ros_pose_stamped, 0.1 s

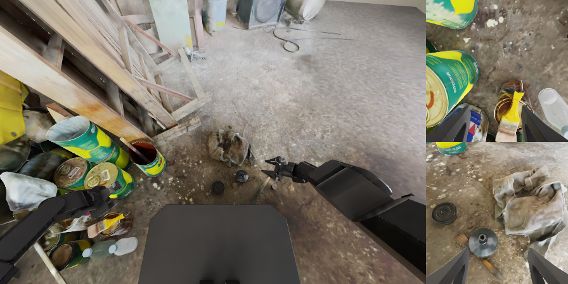R 493 -256 238, 42 73 -54, 88 -48 3, 59. L 315 462 306, 23 -4 -97, -77 -62 -16, 50. Base. Camera 217 26 971, 50 0 -86, 0 -100 0
right_pose: {position: {x: 0.4927, y: -0.2559, z: 0.2376}, orientation: {x: -0.753, y: -0.452, z: -0.418, w: 0.234}}
right_gripper: {position: 0.0586}
left_pose: {position: {x: 0.3145, y: 0.4618, z: 0.3061}, orientation: {x: -0.894, y: 0.432, z: -0.112, w: 0.033}}
left_gripper: {position: 0.0499}
base: {forward: 0.0000, left: 0.0000, turn_left: 0.000}

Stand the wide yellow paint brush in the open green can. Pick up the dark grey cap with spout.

right_pose: {position: {x: 0.4921, y: -0.2563, z: 0.2309}, orientation: {x: -0.753, y: -0.452, z: -0.418, w: 0.234}}
right_gripper: {position: 0.0599}
left_pose: {position: {x: 0.3144, y: 0.4612, z: 0.2997}, orientation: {x: -0.894, y: 0.432, z: -0.112, w: 0.032}}
left_gripper: {position: 0.0498}
base: {forward: 0.0000, left: 0.0000, turn_left: -0.001}
